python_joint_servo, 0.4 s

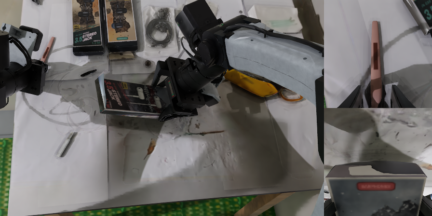R joints 28 113 75 -42 -33 110, 301 -42 56, -13 55 -83, -98 -20 2, 70. L joints -8 104 41 18 5 5, 409 235 19, 67 -19 -72, -26 -96 0, 29. Camera 5 -2 713, 39 -6 -92, -3 -100 5
right.servo_j([0.497, 1.976, 1.310, -0.725, -0.579, 1.922])
right.gripper.move(0.070)
left.servo_j([-0.145, 1.819, 0.709, 0.306, 0.084, 0.086])
left.gripper.move(0.029)

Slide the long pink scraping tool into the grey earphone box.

right.gripper.move(0.066)
left.servo_j([-0.148, 1.865, 0.716, 0.348, 0.076, 0.081])
left.gripper.move(0.030)
